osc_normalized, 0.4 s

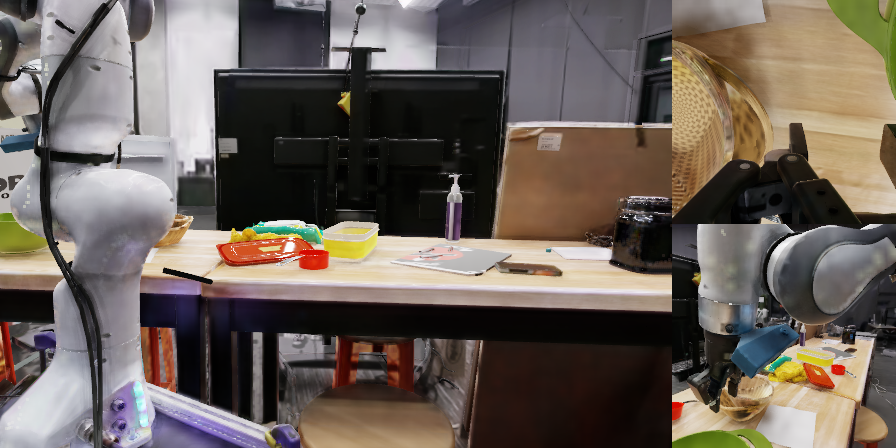R 300 513 138, 30 -1 -95, -44 88 -15, 45. Camera -390 -577 229, 89 43 -14, 44 -90 2

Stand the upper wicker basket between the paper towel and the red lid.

[0.333, -0.084, -0.020, -0.153, 0.051, -0.365, -0.02]
